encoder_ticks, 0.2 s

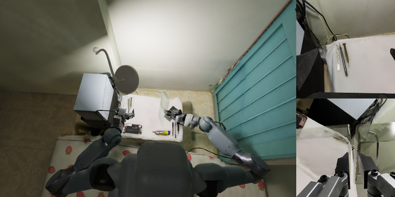R joints -43 28 -22 100 5 28 -19, 423 -70 425, 34 89 -30, 75 -7 65, 14. L joints 85 -38 -19 -138 -60 33 -40, 425 209 472, 82 -12 -56, -16 -99 -2, 101. Camera 35 45 1596, 38 1 -92, 6 -100 1
1554,2371,1794,3185,2104,2368,1827,14,3011,1612,1829,476,1367,2427,1594,101

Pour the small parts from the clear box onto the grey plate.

1623,2383,1792,3245,1952,2296,1767,0,3011,1612,1829,476,1367,2427,1594,101
